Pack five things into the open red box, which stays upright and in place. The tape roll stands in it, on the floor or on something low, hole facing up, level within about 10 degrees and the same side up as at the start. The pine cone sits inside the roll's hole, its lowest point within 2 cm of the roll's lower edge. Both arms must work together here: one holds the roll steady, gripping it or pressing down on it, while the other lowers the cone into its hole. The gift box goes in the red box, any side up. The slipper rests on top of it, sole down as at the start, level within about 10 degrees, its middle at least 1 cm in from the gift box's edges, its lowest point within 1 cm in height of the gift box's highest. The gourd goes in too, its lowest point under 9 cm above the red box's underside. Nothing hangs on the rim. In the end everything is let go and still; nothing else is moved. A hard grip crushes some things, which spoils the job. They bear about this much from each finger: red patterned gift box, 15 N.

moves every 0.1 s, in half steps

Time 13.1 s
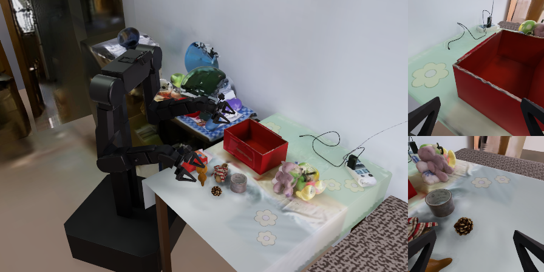C534 R496776578586537466464499407099e383786609 L538771688589532469467499406099e432786738

R471478508502502506500 L473490474504510516480
R440458516504504511500 L447482449509520531480
R425430521505508515500 L433456420510530533490
R421428518510512522500 L434448407510532533500
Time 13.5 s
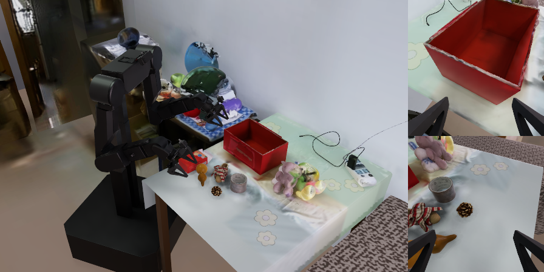C534 R485771582578553467461500408099e381786610 L527773679571559462455497411078e438786735

R435424515507512512500 L440458398509532535500
R450426514501510502500 L442476393510534539500
R459440511499506498500 L450490392514532538500
R465450509498504494500 L457504392516532539500e797338609
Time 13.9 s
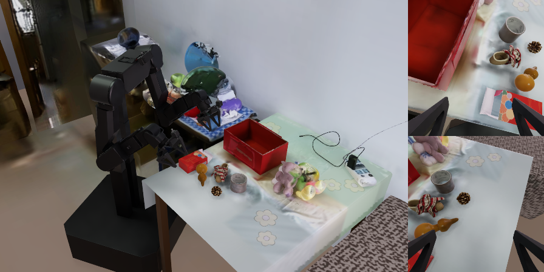C534 R475762585573560466457500410099e382786611 L514767657544574449442479421078e453784727

R479468501498504494500 L465540421543538537500e803298579
R489484498 L471554421547534542500e729318481
R494496496 L471552398543534542500e647368402
R494496496 L483546395537528538500
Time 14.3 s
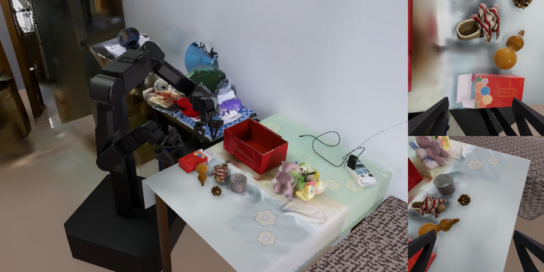C534 R473759586574558465457501410099e382786612 L504775638501594465428477435078e500750727

R494496496 L489544400532522535500
R496496495 L492544407531520533500
R497498497 L508532429525512521500
L519526442516504509500
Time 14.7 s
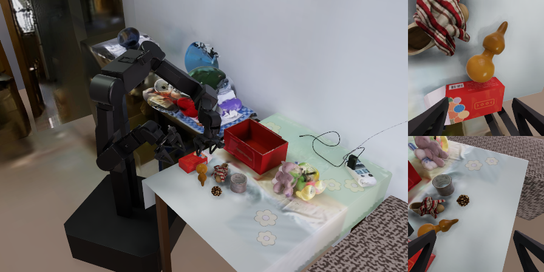C534 R473758586574558464456500410099e382786612 L500782620477596483424471441078e506740706

L511518471508500505500e507472459
L507508491505498502500e508478482
L516494503
L515496501
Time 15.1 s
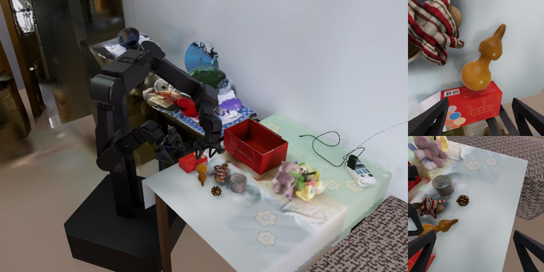C534 R473758586574557464456500410099e382786612 L499785618474596486424471442078e507738701

L511498500
L511496500
L509496501
L506496500
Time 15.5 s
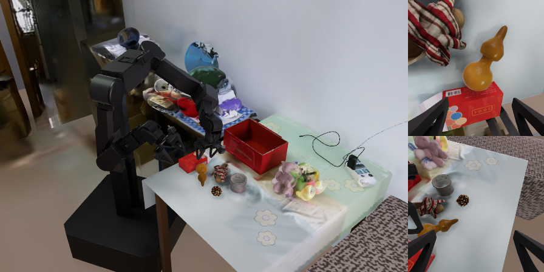C534 R473758586573558464456500410099e382786612 L500785618475596486424472441078e507738701

L504498501
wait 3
L494524496
L490548495
L487546498
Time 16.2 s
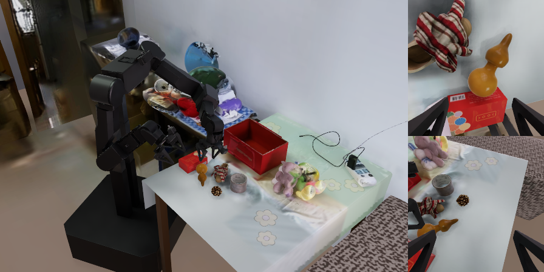C534 R473758586573558464456500410099e382786612 L503787617478596484425473440078e507738701

L474550499502498506500e499498492
L470550494e502492487
L485534505506504498500
L497520497
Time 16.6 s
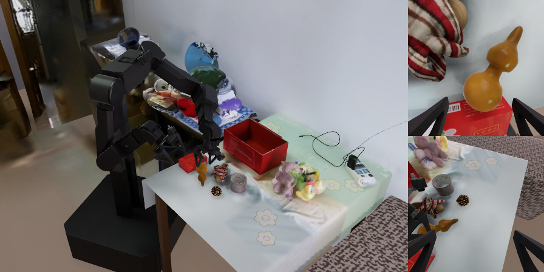C534 R473758586573558464456500410099e382786612 L499795617476596485426472439078e506738700

L492520495
L487528494e503488486
L482522496e505482485
L489516500
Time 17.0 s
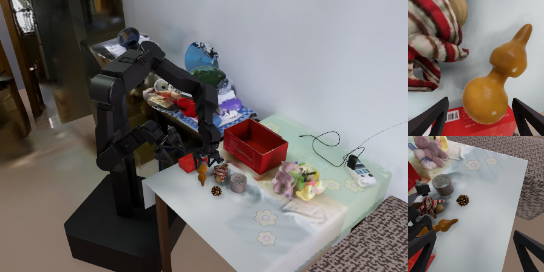C534 R473758586573558464456500410099e382786612 L498799617476596485426472439078e507736699

L495510493
L489516493
L483520493
L479524495e497498486
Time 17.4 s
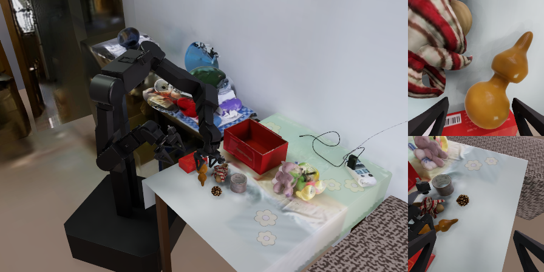C534 R473758586573558464456500410099e382786612 L499800616477596484426472439078e507736698

L482520496e500492487
L485512501
L495500493
L494498494
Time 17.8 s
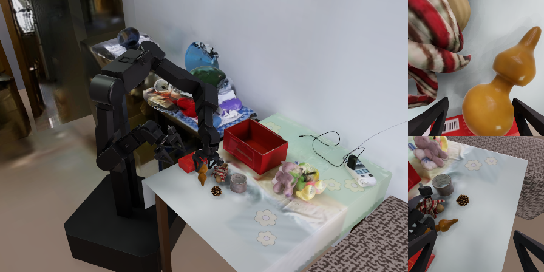C534 R473758586573558464456500410099e382786612 L498802617476596485426472439078e507735697

L492502495
L492502495
L492502496
L495502498
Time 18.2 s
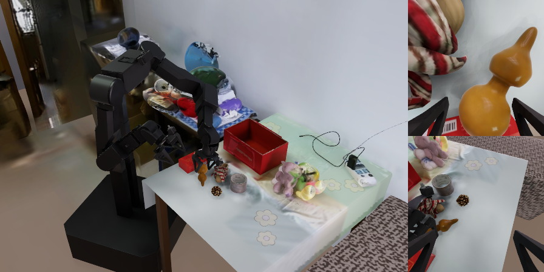C534 R473758586573558464456500410099e382786612 L497802616476596485426472439078e507735697

hold
hold
L498500501500500500494
L498500501500500500494
L498500501501500502488
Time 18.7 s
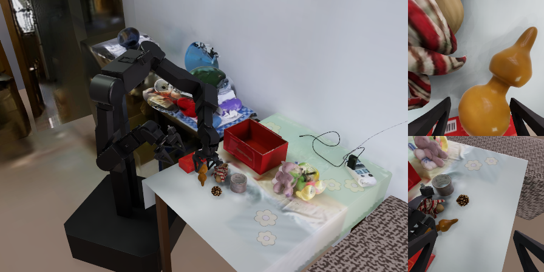C534 R473758586573558464456500410099e382786612 L497802616476596485426472439071e507735697

L498500501501500502488
L498500501500500500488
L500500500500500500488
L498500501500500500488
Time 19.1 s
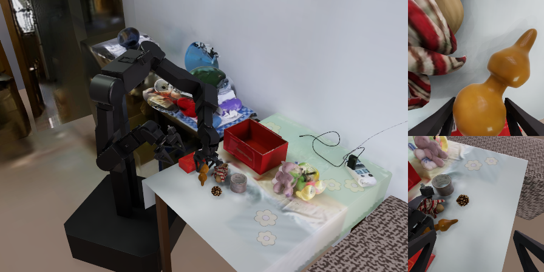C534 R473758586573558464456500410099e382786612 L497802616476596485426472439059e507735697

L498500501500500500488
L498500501500500500494
L497500499500500500494
L497478499500500500494
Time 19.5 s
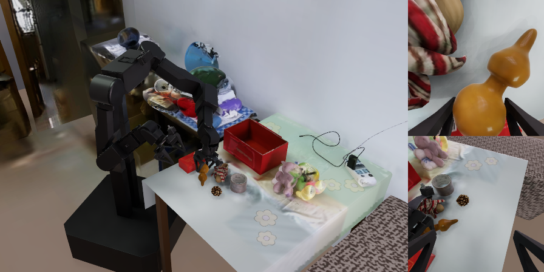C534 R473758586573558464456500410099e382786612 L497802616476596485426472439059e507735697

L497456499500500500504
L510432509
L525420521
L549422546502498499500
